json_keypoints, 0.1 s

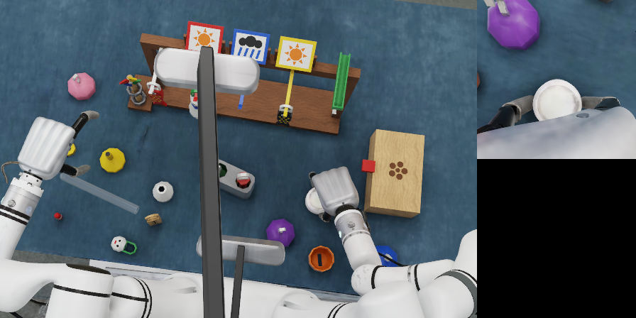R 277 -157 23, -8 24 -97, 95 31 0, 59, tips -3 84 136, -15 134 153, -14 79 81, -30 80 71, -46 83 61. L 297 327 239, 34 -59 -74, 87 -11 48, 95, tips 5 65 144, 15 153 149, 18 80 81, 34 81 71, 54 79 71. Camera -4 -1 1354, 26 3 -97, 11 -99 0
{"right": {"points": [286.3, -186.0, 139.2, 239.3, -168.9, 23.2, 314.3, -144.7, 23.2], "thumb": [-3.5, 83.8, 136.5], "index": [-14.6, 133.6, 153.3], "middle": [-13.9, 79.2, 80.9], "ring": [-30.4, 79.8, 70.7], "little": [-45.9, 83.0, 61.2]}, "left": {"points": [256.7, 397.3, 327.5, 346.9, 320.3, 267.0, 247.1, 333.2, 211.2], "thumb": [4.6, 65.0, 143.5], "index": [15.1, 152.9, 149.0], "middle": [17.9, 79.8, 81.5], "ring": [33.5, 80.8, 70.6], "little": [54.4, 79.1, 70.8]}}

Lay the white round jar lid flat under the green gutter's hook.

{"right": {"points": [285.8, -186.1, 152.2, 259.9, -162.3, 36.2, 292.1, -152.0, 36.1]}}
